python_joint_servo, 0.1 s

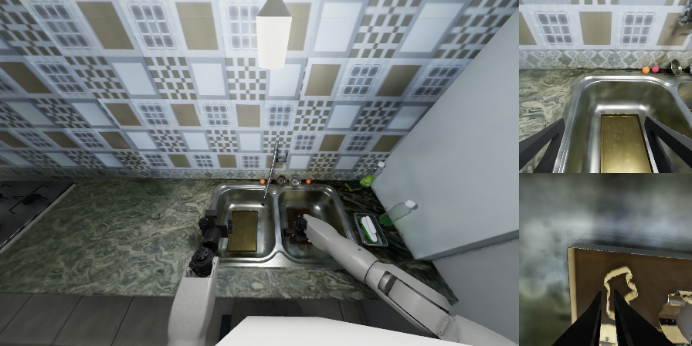R joints -21 -28 54 66 39 -24 59, 483 -186 -151, -1 0 -100, 100 8 -1, 14. L joints -30 3 2 -125 3 26 0, 454 237 193, 94 -1 -35, -1 -100 0, 89. Torso joints -100. Base. Camera 156 59 805, 67 0 -74, 1 -100 0
right.servo_j([-0.362, -0.496, 0.948, 1.157, 0.674, -0.421, 1.033])
right.gripper.move(0.014)
left.servo_j([-0.520, 0.053, 0.031, -2.179, 0.058, 0.450, 0.005])
left.gripper.move(0.089)
torso.move(-0.100)
base.move(0.000, 0.000, 0.000)

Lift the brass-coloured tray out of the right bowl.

right.servo_j([-0.360, -0.501, 0.950, 1.178, 0.678, -0.420, 1.046])
right.gripper.move(0.016)
